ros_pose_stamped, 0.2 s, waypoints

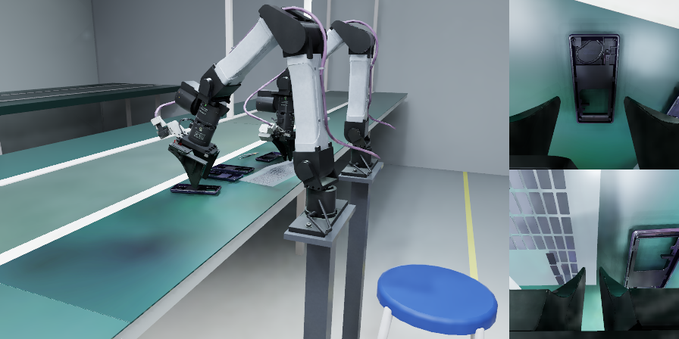R 243 -234 17, 3 17 -99, 99 -17 0, 17. L 342 170 39, 39 9 -92, 22 -98 0, 79. Camera -227 1099 348, 39 -88 -26, -91 -40 0
right_pose: {position: {x: 0.2433, y: -0.2338, z: 0.0169}, orientation: {x: -0.762, y: -0.642, z: -0.065, w: 0.054}}
right_gripper: {position: 0.0165}
left_pose: {position: {x: 0.3419, y: 0.1701, z: 0.0393}, orientation: {x: -0.972, y: -0.109, z: -0.205, w: 0.021}}
left_gripper: {position: 0.0788}

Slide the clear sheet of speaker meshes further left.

right_pose: {position: {x: 0.2425, y: -0.2342, z: 0.0149}, orientation: {x: -0.763, y: -0.641, z: -0.061, w: 0.057}}
right_gripper: {position: 0.0158}
left_pose: {position: {x: 0.3417, y: 0.1698, z: 0.0390}, orientation: {x: -0.973, y: -0.109, z: -0.204, w: 0.021}}
left_gripper: {position: 0.0800}
